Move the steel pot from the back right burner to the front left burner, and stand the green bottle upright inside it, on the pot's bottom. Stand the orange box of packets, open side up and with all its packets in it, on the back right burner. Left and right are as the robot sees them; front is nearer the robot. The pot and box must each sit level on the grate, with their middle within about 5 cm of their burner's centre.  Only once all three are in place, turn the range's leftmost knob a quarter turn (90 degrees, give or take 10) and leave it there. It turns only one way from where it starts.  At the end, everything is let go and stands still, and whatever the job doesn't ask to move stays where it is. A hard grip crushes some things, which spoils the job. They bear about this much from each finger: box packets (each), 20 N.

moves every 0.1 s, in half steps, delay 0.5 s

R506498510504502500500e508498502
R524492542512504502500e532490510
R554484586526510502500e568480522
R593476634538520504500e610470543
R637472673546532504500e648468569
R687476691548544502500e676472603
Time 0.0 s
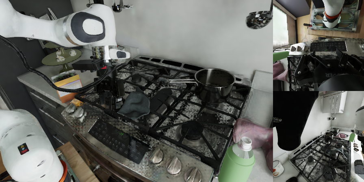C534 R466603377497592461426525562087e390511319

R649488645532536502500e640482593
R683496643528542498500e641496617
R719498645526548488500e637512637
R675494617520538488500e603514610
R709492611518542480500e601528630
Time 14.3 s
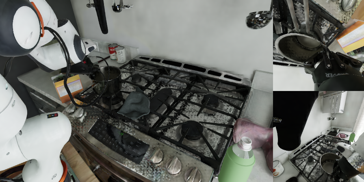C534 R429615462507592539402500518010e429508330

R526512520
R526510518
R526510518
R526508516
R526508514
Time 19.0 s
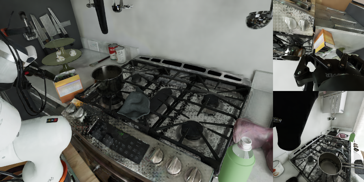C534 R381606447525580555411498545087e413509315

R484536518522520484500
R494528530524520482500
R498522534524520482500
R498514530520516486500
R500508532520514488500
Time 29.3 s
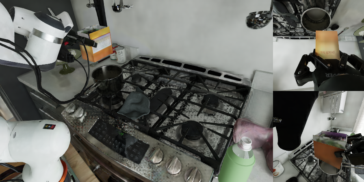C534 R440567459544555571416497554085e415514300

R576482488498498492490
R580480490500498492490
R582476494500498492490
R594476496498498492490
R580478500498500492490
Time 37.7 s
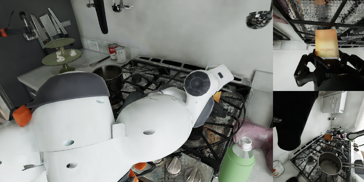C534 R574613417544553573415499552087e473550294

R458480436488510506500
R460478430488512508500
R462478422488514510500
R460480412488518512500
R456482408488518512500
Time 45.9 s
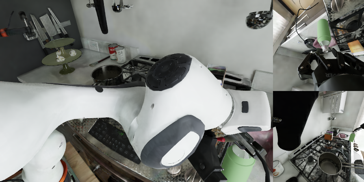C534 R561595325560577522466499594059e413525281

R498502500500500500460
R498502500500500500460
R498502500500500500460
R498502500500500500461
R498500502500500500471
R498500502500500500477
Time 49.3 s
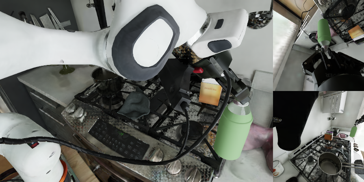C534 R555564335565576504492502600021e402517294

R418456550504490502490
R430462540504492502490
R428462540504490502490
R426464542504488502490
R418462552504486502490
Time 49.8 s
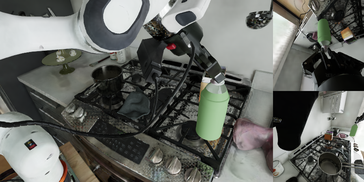C534 R544556345564576505490502599021e395519293

R430466542504488502490
R428468546504486502490
R426468552504484502490
R420466562504482502490
R430470548502484502490
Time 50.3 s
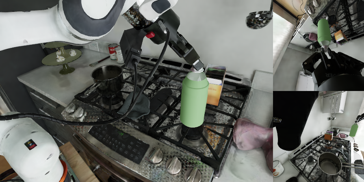C534 R534552355564576509484502599021e390522290

R430470550502484504490
R428472552504482504490
R422470562504480504490
R432472550502482502490
R432474552502482502490
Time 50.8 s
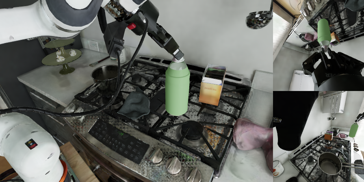C534 R524549365563576514476502597021e387525288

R430476556502480502490
R424476564502478504490
R434478550502482504490
R434478552502480504490
R434480554502480502490
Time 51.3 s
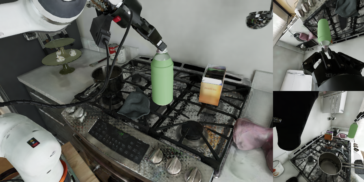C534 R514546376562576520468502595021e388526286

R428480564502478502490
R438482550502480502490
R438482554502480502490
R438484560502480504490
R434484572502478502490
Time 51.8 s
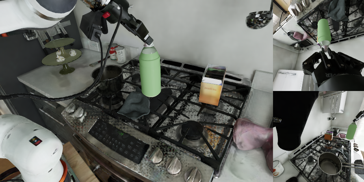C534 R505545388559576526458501591021e389527285

R446484558502480502490
R448484562502480502490
R448484568504480502490
R442482580504478502490
R450480566504482500490
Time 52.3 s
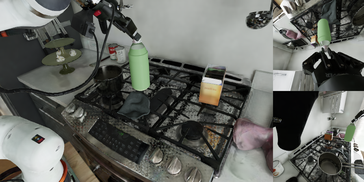C534 R495545400556577532449501586021e392526284

R450480570504482500490
R448478572504482502490
R442478582504480502490
R452476568504484502490
R452476570504484502490
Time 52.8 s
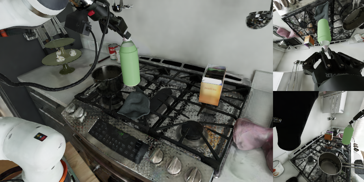C534 R486547412552577537440502580021e396524285

R452476574504484502490
R444478584506482502490
R454476568504484502490
R452480570504486502490
R450484574504484502490
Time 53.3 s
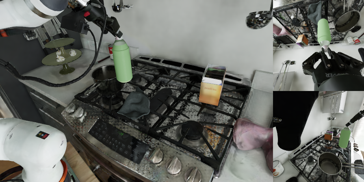C534 R478549424548577542432502574021e400521288

R444488582504484502490
R454484568504486502490
R454492568504488502490
R454500570504488502490
R448508576504486502490
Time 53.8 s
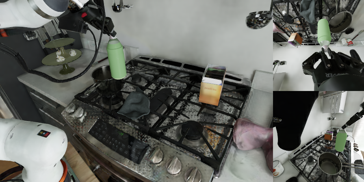C534 R470551435544577546426502567021e403517294

R456500562504488502490
R460512558504490502490
R462530552504492504490
R460552554502492504490
R464554544500494504490
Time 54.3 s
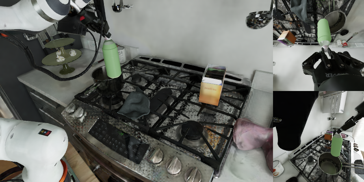C534 R461557448540577549421502561021e406514301

R466578534498496506490
R474572526
R482552520
R488530514
R494516508506500498490
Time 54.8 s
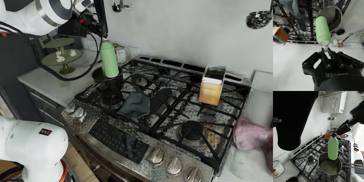C534 R457560457538576553417502556022e407511307

R498508504506500496490
R502502502506500496490
R502500502506500496490
R502496502506500496490
R502490502504500496490
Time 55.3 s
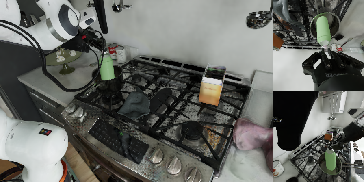C534 R452578461534579551417500555021e409509314

R502496502
R502502500
R502506500
R502506500
R500506500
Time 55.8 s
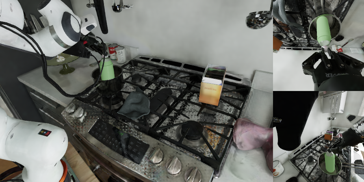C534 R452582461535578552417500556021e408509316

R500506500
R500506498
R500506498
R500506498
R500506498
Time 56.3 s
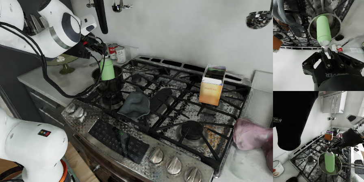C534 R452582462535577553417500555021e408509316

R500506498
R500506498500500500528
R500506498500500500528
R500504498500500500528
R500496500502500498521
R494468490502500498512
R486448478
R474430460498502502500
R462418442492504506500
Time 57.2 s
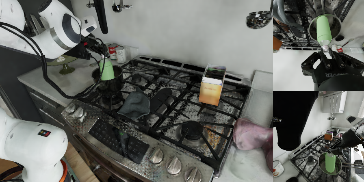C534 R452584461535577553417500556033e408509316

R442440430478506514500
R426466426470506520500
R432486442472502520500
R432508450474500518500
R430524452474500518500
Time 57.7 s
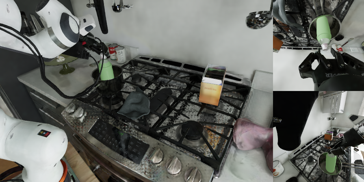C534 R451581460536577553418500557049e407509313

R424536448474500518500
R434526458480500516500
R434530458484498512500
R432540454488498512500
R424550446488498510500
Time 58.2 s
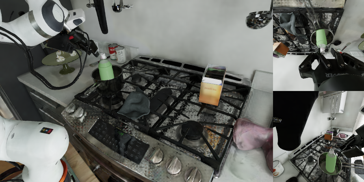C534 R441578449531586540421500561049e407512305

R436540450492500510500
R436542450494500508500
R436546450496498506500
R432556448496498506500
R440544458500498506500
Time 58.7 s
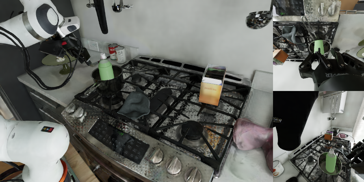C534 R431586443525592531421501561049e408512304

R442548462502498506500
R440550462502498506500
R434560460502496506500
R444548466502496506500
R444550466502498506500
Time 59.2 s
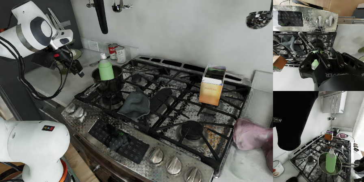C534 R421597436523594526421503561049e408513302

R444552468502498506500
R438562466
R446550470
R448556474
R452558478500498506500
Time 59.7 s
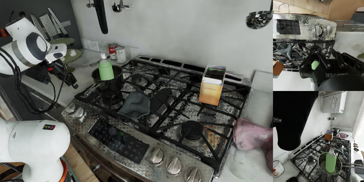C534 R413609431522594526420502560049e408514300

R454560482498496506500
R462544486498498506500
R472538496
R482532504
R488530506
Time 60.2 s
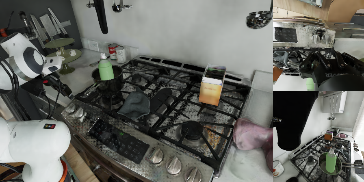C534 R405620426522594527420502560049e407514300

R494528508
R498524508
R500516508
R500514510
R500512510
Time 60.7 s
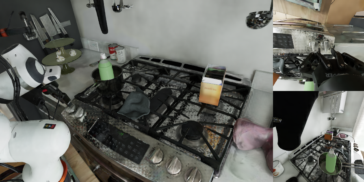C534 R401629424520594527419500559049e407512305

R502512510
R502510508
R500506508
R498502506
R498498506
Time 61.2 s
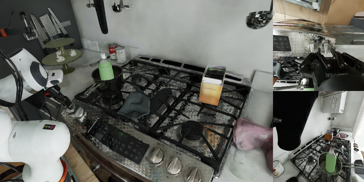C534 R401633425519595526419500559049e406510310

R498494504
R500492506
R500492506
R500492506
R500494504
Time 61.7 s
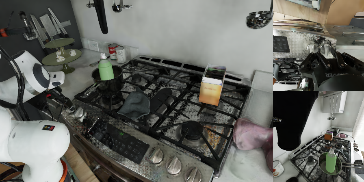C534 R402636425519595526419500559049e405509313

R500494504
R500494504
R500494502
R500496502
hold
hold
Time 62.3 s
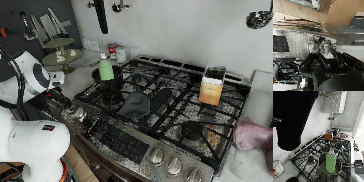C534 R401636426519595526419500559049e405509313

hold
hold
R502500498500500498460
R502500498500500498460
R502500498500500498460
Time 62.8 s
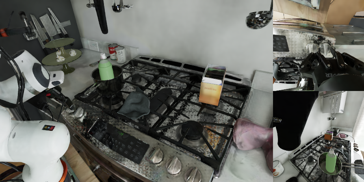C534 R401635426519594527419499559049e405509313

R500500498500500500462
R500500496498500500471
R500500496498500500481
R502502496498500500484
R502502496498500500484
R502502496498500500484
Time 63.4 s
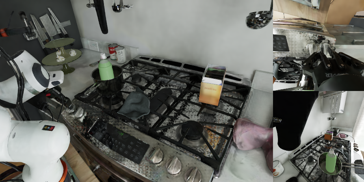C534 R401635426520594527419500559023e405510313

R502502496
R502502496
R502502496
R502502496
R502502496492474492490
R502502496488448484490
R502502496480408474490
R502502496474382466490
R502502496468366462490
R502502494468358460490
R502502494468358458490
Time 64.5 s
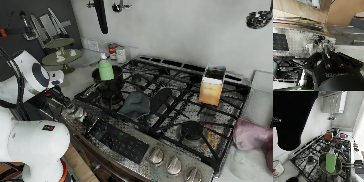C534 R401635427520594527416502554016e405509313

R504502494468362460490
R504502494472384466490
R504502494478406472490
R504502494486440482490
R504502494490466488490
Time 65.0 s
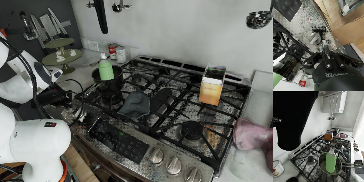C534 R401635427520594528405526480016e411509315

R506502494494482494490
R506502494496490496490
R506502494496494496490
R506502494
R506502494
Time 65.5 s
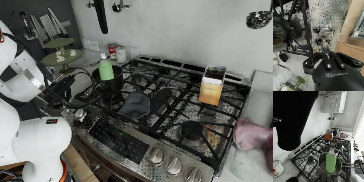C534 R401635427519594528441534427016e416508317

R506502494
R506502492498496498537
R506502492498496498537
R504500492498496498537
R496498500500496500529
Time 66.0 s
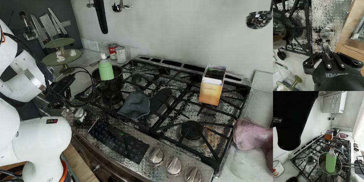C534 R401635427519594528445534424015e416508317

R490488498502496502520
R484476496502496502511
R478446488
R470420482
R464396476504496506500
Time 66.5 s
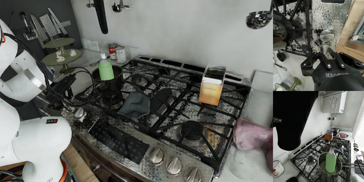C534 R403635426521594526445533423037e417509316

R462384472504496506500
R464400474504496506500
R468420480504496508500e550536440
R474454488502496506500e536522470
R478478496500496506500
